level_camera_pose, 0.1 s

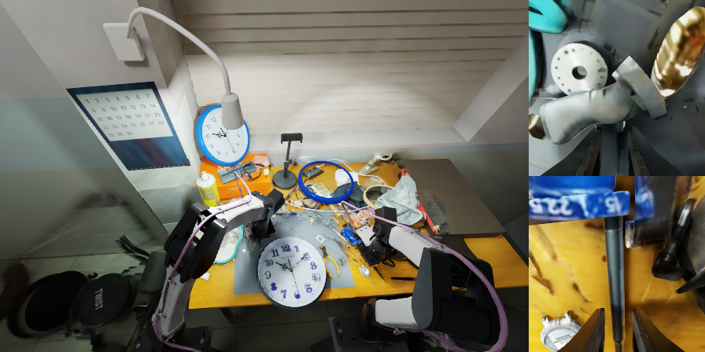R 380 796 296, 14 99 9, 91 -16 37, 17. L -25 804 375, -8 100 4, 94 6 33, 17. Camera 822, 0 76 65, 100 0 0
R595699324514599509591484537017 L494701344492600504594506533017

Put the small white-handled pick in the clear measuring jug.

R595701324512599505591487538017 L495702345491600504594507533017
